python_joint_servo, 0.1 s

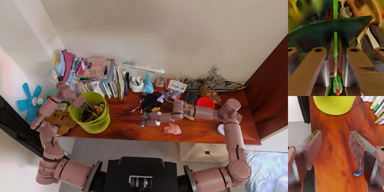R joints -7 71 13 -91 73 46 8, 366 48 233, 21 70 -68, 98 -19 10, 41. L joints -126 -49 110 -96 -68 101 -94, 463 437 164, 2 -22 -98, 81 -57 14, 4. Camera -101 -16 1301, 53 3 -85, 5 -100 0
right.servo_j([-0.120, 1.247, 0.229, -1.586, 1.273, 0.798, 0.144])
right.gripper.move(0.041)
left.servo_j([-2.195, -0.854, 1.925, -1.669, -1.191, 1.754, -1.640])
left.gripper.move(0.004)

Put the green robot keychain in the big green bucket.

right.gripper.move(0.042)
left.servo_j([-2.174, -0.856, 1.919, -1.679, -1.180, 1.744, -1.637])
left.gripper.move(0.000)
